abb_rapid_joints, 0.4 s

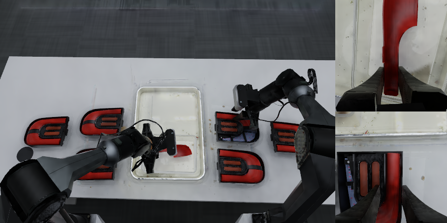R joints -10 112 -75 34 66 -115, 361 -235 82, -1 47 -88, 100 -2 -2, 31. L joints -44 96 -51 4 33 33, 240 58 56, 20 -15 -97, -98 -8 -19, 21. Camera 1 -2 856, 43 1 -90, 0 -100 -2
T_ROB_R: MoveAbsJ [-9.6,112.2,-74.8,33.9,65.9,-114.6], vmax, fine, tool0;
T_ROB_R: g_MoveTo 31.0;
T_ROB_L: MoveAbsJ [-43.8,96.1,-50.6,4.3,32.5,32.9], vmax, fine, tool0;
T_ROB_L: g_MoveTo 20.7;

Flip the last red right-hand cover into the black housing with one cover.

T_ROB_R: MoveAbsJ [-10.0,111.5,-75.6,33.2,66.6,-114.0], vmax, fine, tool0;
T_ROB_R: g_MoveTo 31.5;
T_ROB_L: MoveAbsJ [-40.7,94.4,-58.3,1.8,39.4,37.3], vmax, fine, tool0;
T_ROB_L: g_MoveTo 0.0;
